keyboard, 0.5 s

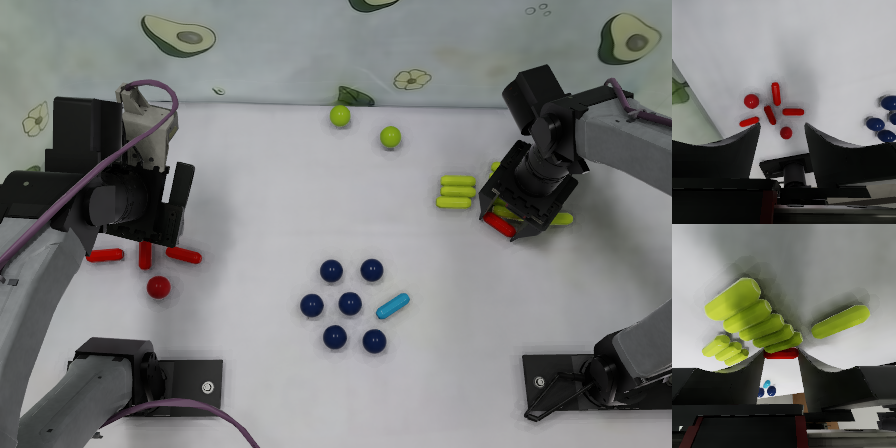R 248 807 287, -2 100 -3, 78 0 -62, 51. L -238 715 257, 10 90 42, 97 1 -24, 70. Camera 819, 0 94 33, 100 0 0

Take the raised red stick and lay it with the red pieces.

R> a3 r46 s2 i1 q2 l1 x41 L> d28 r7 k4 e1 l6 x3
